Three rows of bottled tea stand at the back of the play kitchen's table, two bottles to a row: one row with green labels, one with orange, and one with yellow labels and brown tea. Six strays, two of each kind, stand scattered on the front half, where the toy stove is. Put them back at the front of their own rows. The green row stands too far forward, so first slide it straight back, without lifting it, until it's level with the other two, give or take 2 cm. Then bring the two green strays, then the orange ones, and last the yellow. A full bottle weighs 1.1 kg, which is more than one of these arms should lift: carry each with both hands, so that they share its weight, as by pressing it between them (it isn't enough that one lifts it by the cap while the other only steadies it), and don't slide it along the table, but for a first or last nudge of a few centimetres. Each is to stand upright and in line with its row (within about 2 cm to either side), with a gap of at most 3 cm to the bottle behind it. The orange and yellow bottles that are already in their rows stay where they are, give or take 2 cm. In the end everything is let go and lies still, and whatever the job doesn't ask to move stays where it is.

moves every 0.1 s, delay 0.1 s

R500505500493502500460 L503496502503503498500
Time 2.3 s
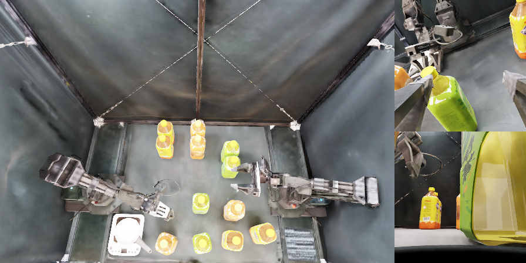C564 R539745313401511509512536593068 L468791280545589491417545534069

R500509500487503500460 L507492504506506495500
R500514499482504500472 L510487504509509493500
R500516499480505500491 L513483503510511491500
R500516499479506499500 L515480503510512490500
R500517499478507499500 L517477501510512490500
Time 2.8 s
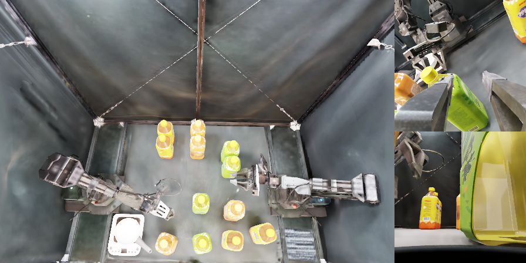C564 R540750314402514513518554582026 L470789283548588496423544546069

R500518500479508498500 L517476502511512490500
R500518500479508498500 L518475502511512489500
R501519501479509498500 L518475502512513489500
R502519502480509498500 L518473501512513489500
R502521502481510497500 L519472501513514489500
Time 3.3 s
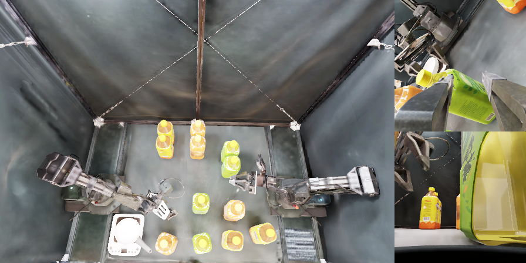C564 R540759315405523520530578555026 L476783287558581503439542567069

R502521502482511496500 L519472501514514488500
R503524503485512494500 L519471502515513488500
R504525505486513493500 L520470501515513488500
R504525506489514492500 L520470501515513488500
R503523506491515491500 L520470503516513488500
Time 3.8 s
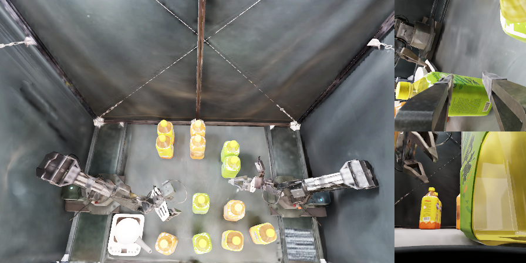C564 R543771317413538531547583529026 L482775290569572508458531585069

R502521506493515490500 L519469502517514488500
R502521506494515490500 L520468502517514488500
R503522506496515489500 L520468502516514488500
R503520504498514488500 L519468502514513488500
R501512502499510492500 L514475502509508491500
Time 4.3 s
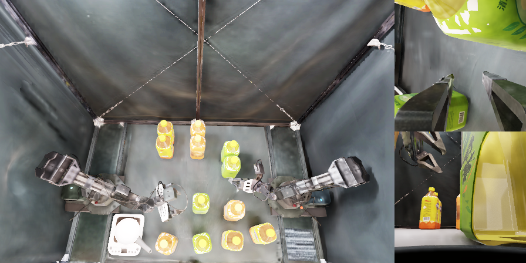C564 R546782320431556546567574510026 L489767291579560509479512597069

R501509501500508493500 L513476503507507492500
R501508501501508492500 L513477502507507492500
R500507500502507493500 L513476502506508492500
R499504499501505495500 L510479501505506493500
R499503498501504496500 L510480501503505494500
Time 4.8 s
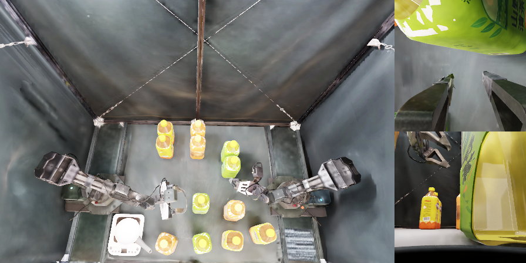C564 R548788321445564554577564502026 L492763293584554507490503599069

R498503498501503495500 L509481500502506494500
R498503498502503495500 L509480501502506494500
R499503498502503495500 L509480500502506494500
R498503497502503495500 L508481500502506494500
R497500498 L507483500501504495500
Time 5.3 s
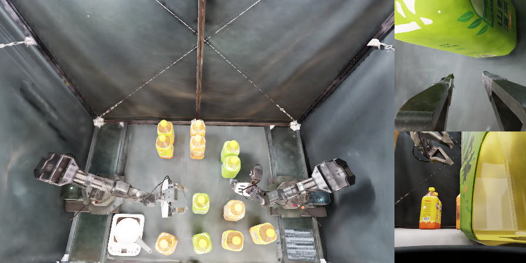C564 R549791321456567559583556499026 L494761293586550501498500600069

R496498498 L505485500501502496500
R496496498 L504486499500501496500
R496495498 L504486499500500496500
R495495498 L504486499499500496500
R495495498 L503490499
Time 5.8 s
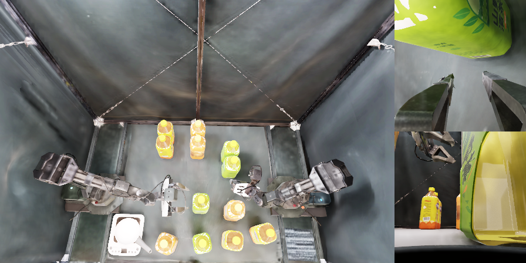C564 R550792321457568560584554498026 L495758293588548500500499600069

R496496498 L502494499
R497496498 L501496499
R498497499 L501499500
hold
hold
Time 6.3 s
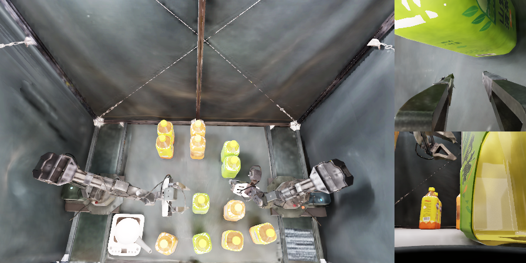C564 R549791321456567559583555499026 L495757293588547500500500600069

hold
hold
R497512508500501501500
R494525516500501502500
R498522519
R504514518
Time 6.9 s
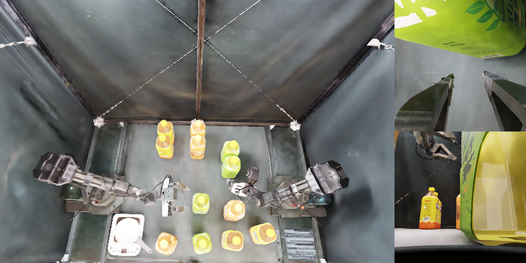C564 R546794323454566559581559498026 L495757293589547500500500600069

R506507515
R507506515
R508506517
R508505519
R509505524500502498500
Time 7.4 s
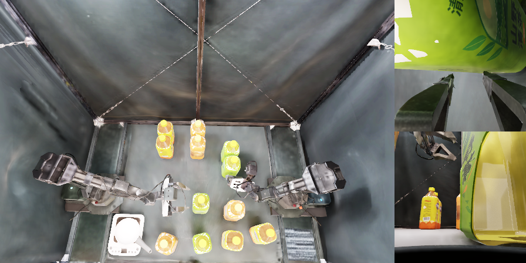C564 R545796328453566559581558500026 L495757293589547500500500600069

R509504528500503498500
R510503532500504499500
R511503534500504499500
R511503533500504499500
R511503532500504499500
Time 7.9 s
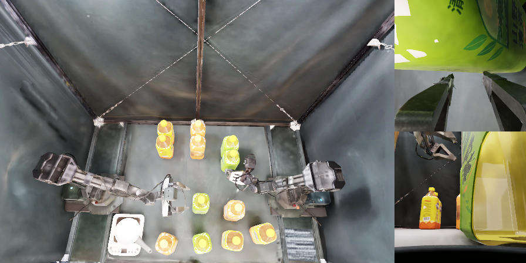C564 R545796338452566558581558501026 L495757293589547500500500600069

R511503531500504499500
R510503529500504499500
R510504524500504498500
R508503521500504499500
R507502519499503500500
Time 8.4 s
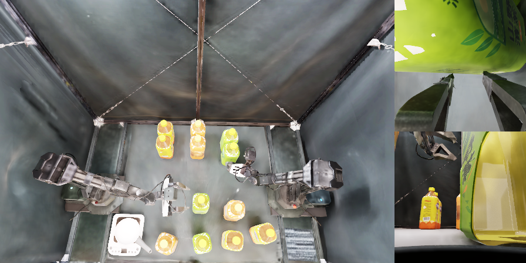C564 R546796346453566558582557501026 L495757293588547500500500600069

R506501518500503500500
R506501518500504500500
R505501515500504500500
R505500515500504500500
R505500516500504501500
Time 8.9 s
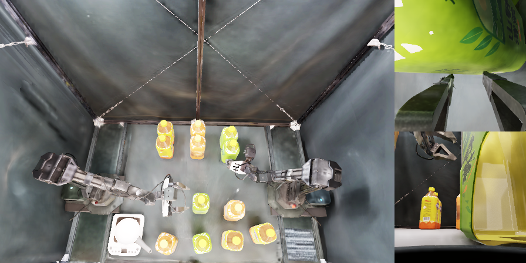C564 R546797350453567558582557501026 L495757293588547500500500600069

R505500515499504500500
R505500514500505500500
R505500511500504500500
R505500509500504501500
R505500509500504501500
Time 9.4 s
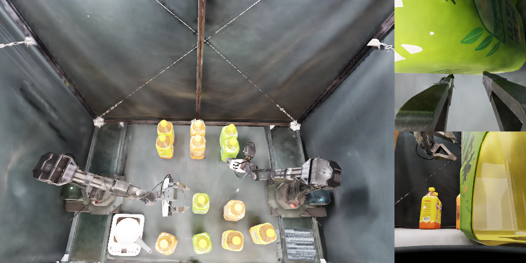C564 R546797352453567558582557501026 L495757293589547500500500600069

R505500509500504500500
R506500508500504500500
R506500508500504500500
R505500507500503500500
R503500504
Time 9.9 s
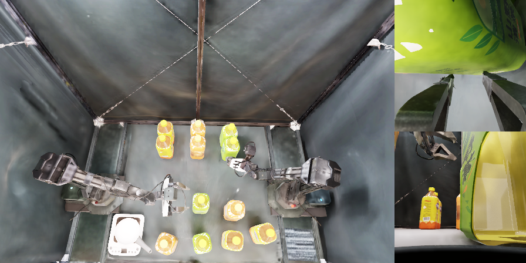C564 R547797353455567559582557499026 L495757293589547500500500600069

hold
hold
hold
R500499497 L500499499
R501498493500500501500
